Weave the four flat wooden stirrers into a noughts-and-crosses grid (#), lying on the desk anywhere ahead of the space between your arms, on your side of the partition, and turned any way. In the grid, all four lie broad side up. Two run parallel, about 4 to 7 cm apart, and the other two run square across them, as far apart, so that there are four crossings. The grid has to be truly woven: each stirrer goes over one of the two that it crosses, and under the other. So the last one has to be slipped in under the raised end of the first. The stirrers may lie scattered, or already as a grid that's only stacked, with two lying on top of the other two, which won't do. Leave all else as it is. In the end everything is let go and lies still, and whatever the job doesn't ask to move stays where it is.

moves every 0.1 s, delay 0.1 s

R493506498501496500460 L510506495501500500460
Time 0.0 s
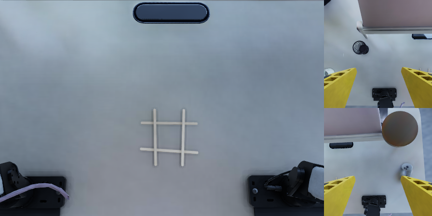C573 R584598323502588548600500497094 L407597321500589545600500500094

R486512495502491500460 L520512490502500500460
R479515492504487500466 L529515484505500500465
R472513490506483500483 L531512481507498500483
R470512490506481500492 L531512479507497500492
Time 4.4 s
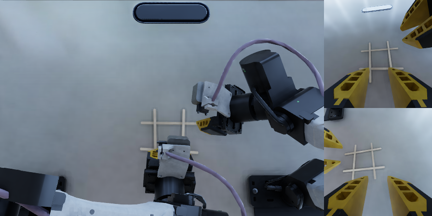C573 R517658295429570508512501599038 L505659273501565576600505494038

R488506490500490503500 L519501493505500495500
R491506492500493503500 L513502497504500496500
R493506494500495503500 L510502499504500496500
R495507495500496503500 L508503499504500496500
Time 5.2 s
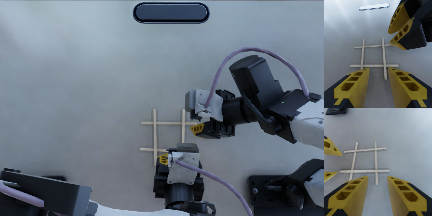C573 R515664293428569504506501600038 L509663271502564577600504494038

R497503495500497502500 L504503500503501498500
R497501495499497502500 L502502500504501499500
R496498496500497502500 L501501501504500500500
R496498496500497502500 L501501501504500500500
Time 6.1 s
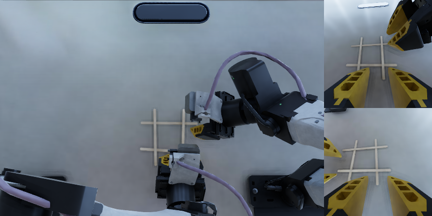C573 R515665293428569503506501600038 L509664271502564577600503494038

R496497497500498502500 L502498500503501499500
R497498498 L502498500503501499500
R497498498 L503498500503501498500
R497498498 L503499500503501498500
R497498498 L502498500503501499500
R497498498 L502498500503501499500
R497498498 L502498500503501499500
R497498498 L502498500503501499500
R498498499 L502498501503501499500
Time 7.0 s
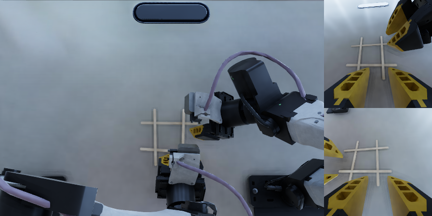C573 R514665292427569503504501600038 L509664271502564577600503494038

R499498499 L502498500503501499500
L502498500503501499500
L502498500503501499500
L503498500503501498500
L503498500503501498500
L502498500503501499500
L502498500503501499500
R499503500500499501500 L507503500503500499500
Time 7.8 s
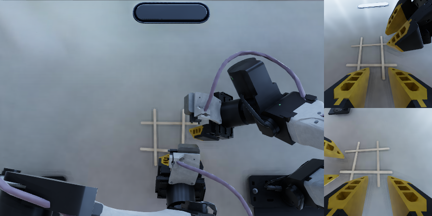C573 R514665292427568502504501600038 L509664271502564577600503494038

R499506500500497500500 L512508500503499499500
R500512500 L513513500503499498500
R501515500 L511512500503499497500
R501512500 L508506501503499496500
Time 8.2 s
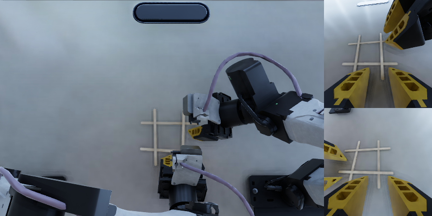C573 R513667292426567500502501600038 L510669271500563578600506495038

R504511497 L506504500502499496500
R505510498500500498500 L504505500502500496500
R505510498 L502508500501500497500
R505511498500500497500 L498510500
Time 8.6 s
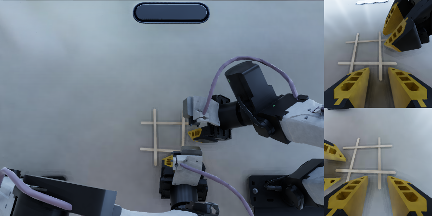C573 R514670291427568499501502600038 L512669271503562578600502495038

R506511498500500496500 L494512499
R506510499500501496500 L493513499
R506510500500501496500 L493513498
R506510500500501496500 L493513498498499502500
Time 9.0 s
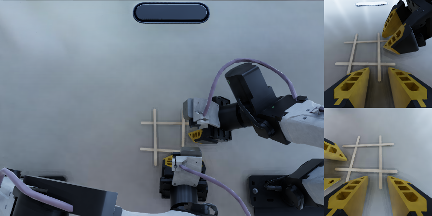C573 R514670291427568499500501600038 L512669271504560580600501494038

R506510500500501496500 L493513498498499503500
R506510499500502496500 L493513498498499503500
R506510499499502496500 L493513498498499502500
R506510499499502496500 L494513498498499502500
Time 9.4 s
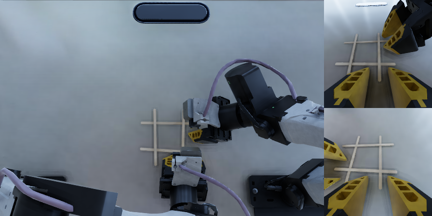C573 R514670291426568500500500600038 L512669271504560580600501494038

R506509499499502496500 L493513498498499502500
R506510499499502496500 L493513498498499502500
R506509499499502496500 L493513498498499502500
R506510499499502496500 L494513498497499503500
R506509499499502496500 L494513498497499503500
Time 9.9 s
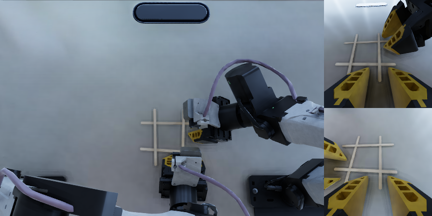C573 R514670291426567500500500600038 L512669271504560580600501494038

R506509499499502496500 L494513497497499502500
R506509499499502496500 L494513497497499502500
R506509499499502496500 L494513498497499503500
R506509499499502496500 L494513498497499503500
R506509499499502496500 L494513498497499502500
R506509499499502496462 L494513497497499502461
R506509499498501496462 L494513498497499503461
R506509499498502496487 L494513497497499503486
R506508499499502496500 L494513497497499502495
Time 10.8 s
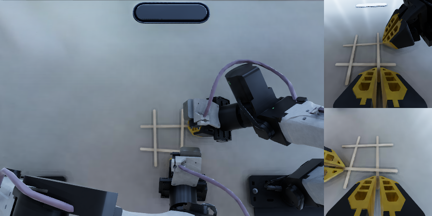C573 R514670291426567500500500600005 L512669272504560580600501494005

R506508499498502496500 L494513497497499502495
R506509499499502496500 L494513497497499503495
R503503500499501498496 L497506499498499502495
R500498500499500500496 L501499500500500502495
L501495500504500501495
L502491499507500501495
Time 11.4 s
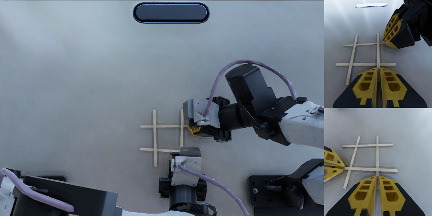C573 R514670291426567500500500600005 L510669272503559580600503494005

R500499502 L506485498509500498495
R500498502 L509479498510500495495
R500496499499502500496 L509480489504500494495
R500493495500503501496 L508483480499500494495
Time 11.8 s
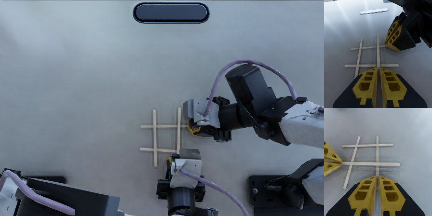C573 R514670291426567500500500600005 L509665271500555583600507495005

R500492494500504501496 L506485472494499495495
R499492494500504501496 L505487469491498495495
R497491497500504502496 L506489471490497494495
R497491498500503503496 L505490475490497494495
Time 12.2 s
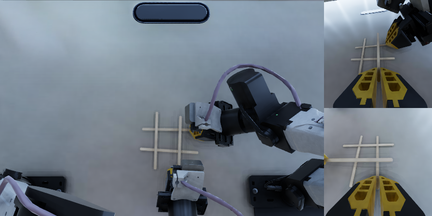C573 R515670288427568501503502600005 L510662263500559580600508495005

R496491499501502503496 L505491480492498494495
R495491501501501503496 L504491483493498494495
R495491502502501503496 L505489484494499494495
R495492503502500503496 L506487485494499494495
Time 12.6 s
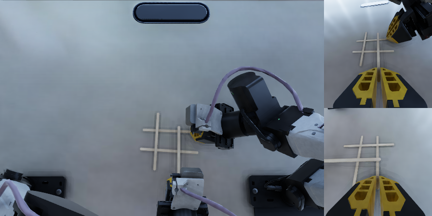C573 R515670287427568502506503600005 L509663259498564577600507496005

R495492502502500503496 L506486485495499494495
R495492503502500503496 L506485486495499494495
R495492503502500503496 L506485486495499494495
R495492503502500503496 L507486488495499494495
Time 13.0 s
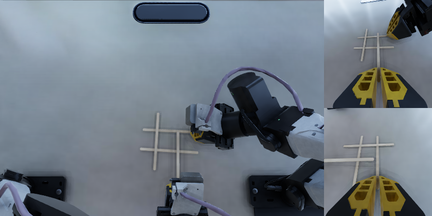C573 R515670287427568502506503600005 L509662256498567574600508496005

R495492503502500503496 L507486491496499493495
R495492503502499503496 L507487493497499493495
R495492503502499503496 L507486494498499494495
R495491503503499503496 L507486494498500494495
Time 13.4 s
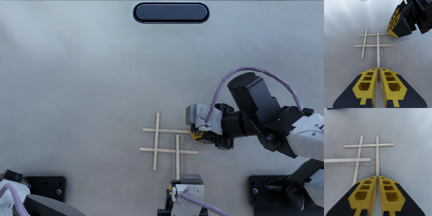C573 R515670287427568502506503600005 L509662255497568573600508497005

R495491503503499503496 L507486495498500493495
R495492503502499503496 L507487495498500494495
R495491503502499503496 L507487495498500494495
R495491503502499503496 L507487495498500494495
R495491503503499503496 L507487495499500493495
R495491503503499503496 L507487495499500493495
R495492503502499503496 L507488495499500494495
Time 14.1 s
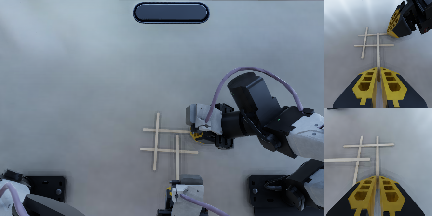C573 R515670287427568502506503600005 L509661254497569573600507497005

R495492503502499503496 L507489497499500495495
R495491503503499503496 L506489497499500495495
R495491503503499503496 L506490497499500495495
R495492503502499503496 L506490497499500495495
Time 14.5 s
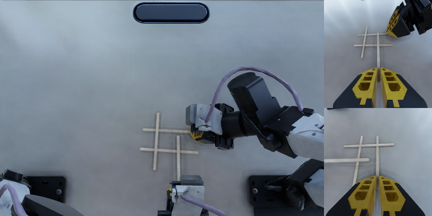C573 R515670287427568502506503600005 L509661254498569573600506497005

R495492503502499503496 L505490497499500495495
R495491503502499503496 L505490497499500495495
R495491503502499503496 L505490497499500495495
R495492503502499503496 L505490497499500495495
R495491503503499503496 L505490497499500495495
R495491503502499503496 L505491498499500496495
R495492503502499503496 L504495498
R495492503502499503496 L503498499
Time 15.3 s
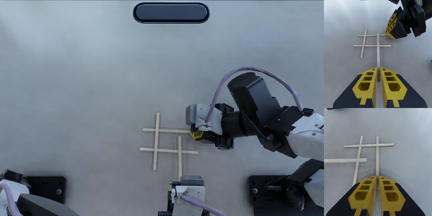C573 R515670287427568502506503600005 L510659253500570572600503497005

R495491503503499503496
R495491503503499503496
R495491503502499503496
R494489503502499501496 L499504500498500500495
R493485504502499499496 L497509501496500500495
R490480505502499495496 L495513501495500501495
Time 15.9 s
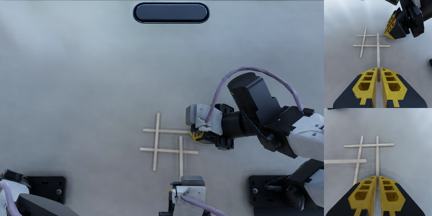C573 R515669286428570501505504600005 L512659253502571571600499497005

R488476509504500493496 L489516503494500504495
R488476512505501494496 L488516504495501505495
R489477513505502495496 L488514504496501505495
R490481513505502498496 L490511515499501505495
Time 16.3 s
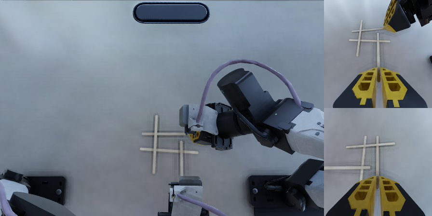C573 R514666286437578499504505600005 L510663252504575566600498497005

R491483513506502501496 L492510525500500505495
R492485511505501503496 L493509537502500505495
R492485510504501503496 L493509542503501506495
R492485510504501503496 L493506532503502506495
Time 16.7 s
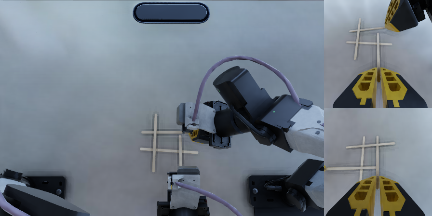C573 R514666286438578500505504600005 L511664259504575566600496498005

R492485510504501503496 L492507529504502507495
R492486510504501503496 L492508528504502506495
R492486510504501504496 L492508525503502506495
R493491507504500505496 L492508518506501506495
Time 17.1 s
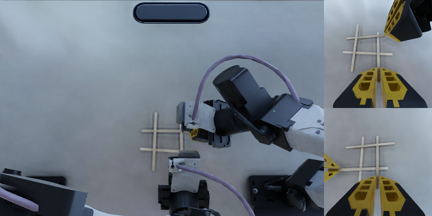C573 R514665287438579501506503600005 L511665266504574567600497498005

R494495505503500507496 L493508510508501506495
R496500503503500507496 L495509507510501505495
R500507498500499506496 L496511507510501505495
R501508496499499506496 L496513506510500505495
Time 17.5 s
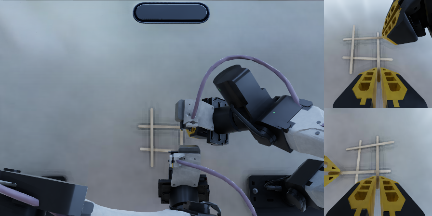C573 R513665289435576505506499600005 L511664268504571571600497497005

R501507496498499506496 L496513505509500505495
R501507495498498506496 L498511504508500504495
R501507495498498506496 L498510504508500504495
R502509495498498505496 L499509505508500504495
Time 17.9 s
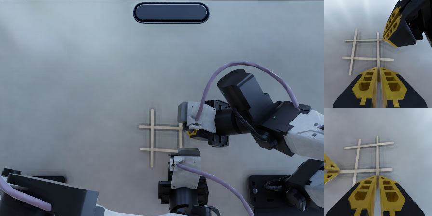C573 R513667289431572505506499600005 L511666268503568573600499498005

R503508495498498503496 L499508505508501503495
R503506496 L499506505507501503495
R503504497 L499505506507501503495
R503504497 L499505507507501503495
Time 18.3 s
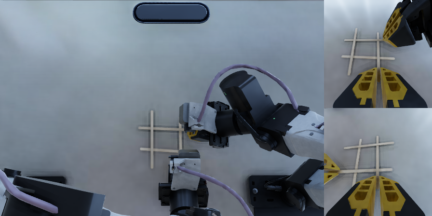C573 R513668288429570504506500600005 L511667267502568574600499498005

R503504497 L499505507507501503495
R503504497 L499505507507501503495
R503504497 L499505507507501503495
R503504497 L499505507507501503495
R502504497 L499505507507501503495
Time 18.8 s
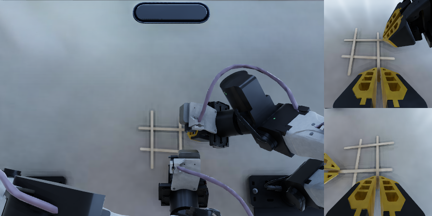C573 R513668288429570504505500600005 L511667267502567574600499498005

R502503497 L499503506506501503495
R501501498 L500500505505501502495
L500499504503501501495
L500498503
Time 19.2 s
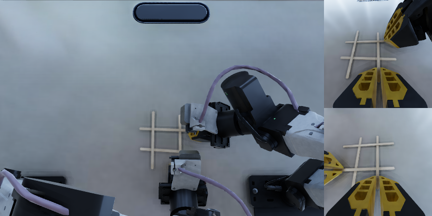C573 R513669288429570504505500600005 L511669268501564576600501497005

R500500498 L500498503
L500498503
R500500498 L500498503
L500498503
L500498502
L500498502
L500499502
L500499502
L500499502
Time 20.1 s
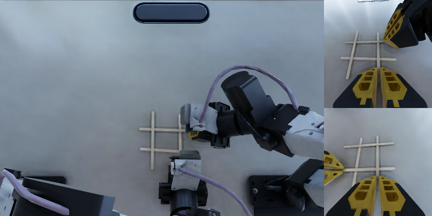C573 R513669288429570503505501600005 L511669268501564577600502497005

L500499502
L500499502
L500499502
L500499502
L500499501
R500501500500500500528 L500499501501500500527
R500501500500500500528 L500499501501500500527
R499499502501500500518 L499501500499500500518
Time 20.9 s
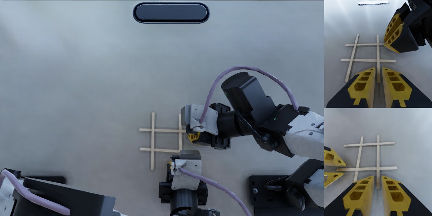C573 R514670286430571501505503600031 L511667270502560580600501496030

R497496505 L498505497496499501500
R496496505 L497507495494498502500
R496496505 L496508495494498502500
R497488505 L497502494493498501500
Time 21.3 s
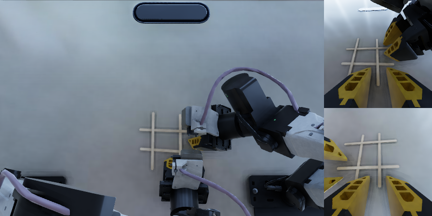C573 R514670286430571501504502600032 L512666270503558581600501496031

R497481505 L497495494493498501500
R495472507503501502500 L497487494493498500500
R491464513505501504500 L499481494493498499500
R487466518507501506500 L485484495490496497507
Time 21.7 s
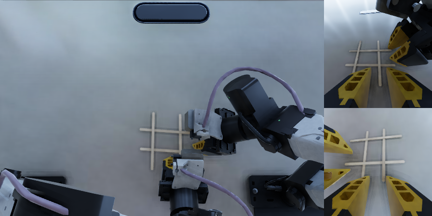C573 R517668283433574497504507600032 L510663271500557582600507496031

R486473518508501506500 L472488496487495495507
R489481514506501505500 L470494496487495496500
R491482502505501502506 L465505496486493498500
R492481494505502500506 L463514495485492499500
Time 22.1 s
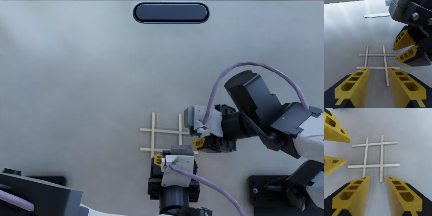C573 R516665284432573499504505600035 L504658271501559581600504496037

R492482492505502500500 L462515495485492499500
R494488491504504499500 L475514493486493497500
R496495490503504498500 L485513492487494497500
R497498490502504498500 L490514492488495498500
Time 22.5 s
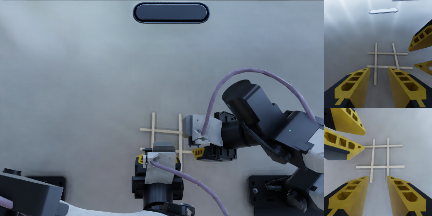C573 R515663278434575500502502600037 L497660272499562579600504499037

R498498494501505498500 L490514493489496499500
R497496497501505499500 L490513493489496499500
R496498501502504501500 L490514493490496500500
R495500504502504502500 L490514493490496500500
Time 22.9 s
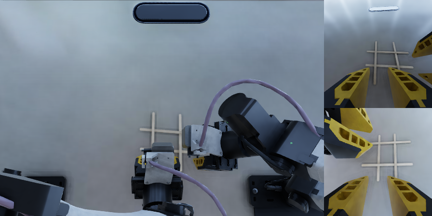C573 R516664274437578500504502600037 L497661271499562578600503499037

R495501505502503502500 L490515494490496500500
R494500505502502502500 L490515494490496500500
R494502504502502502500 L489514494490496501500
R494499504502502502500 L489513494490496501500
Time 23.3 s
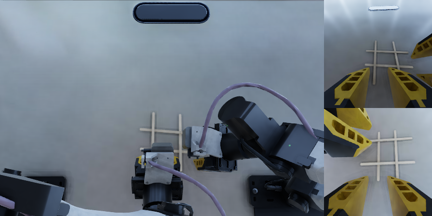C573 R517667274437578502505502600037 L497662271500563578600501499037

R494497504502502502500 L489513494490496501500
R493494505502501503500 L490513494490496501500
R493494505502501503500 L490513493490496501500
R493494505502501503500 L490512493490496501500
R493493505502501503500 L490512494490496501500
R493494505502501503500 L490512494490496501500
R493493505502501503500 L490512493490496501500
R493493505502501503500 L490513493490496501500
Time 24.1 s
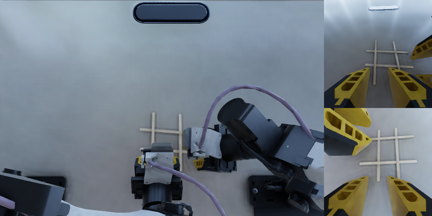C573 R517668274437578502505502600037 L497662271500563578600502499037

R493493505502501503500 L491513493490496500500
R493493505502501503500 L491512494490496501500
R493493505502501503500 L490512494490496501500
R494494504502501502500 L490512493490496501500
R496495503 L490513493490496501500
R496496503 L491513493490496501500
